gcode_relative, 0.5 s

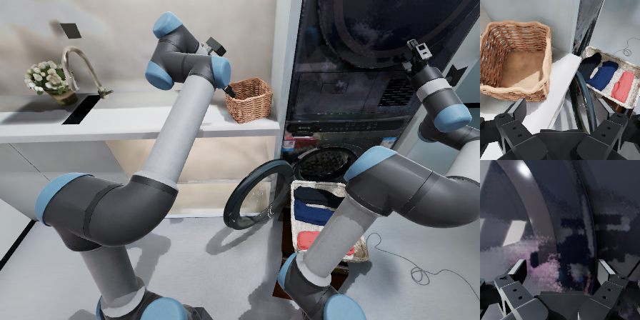R 687 -558 416, 95 10 31, 33 -40 -86, 85. L 652 66 322, 26 -52 -81, -90 -44 0, 85. Camera -90 12 723, 69 2 -72, 0 -100 -3

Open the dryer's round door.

T1 G91 G1 X-26.5 Y4.2 Z-1.3 A-0.1 B-0.3 C-4.2 S84.6
T2 G91 G1 X0.0 Y0.0 Z0.0 A0.0 B0.0 C0.0 S85.0
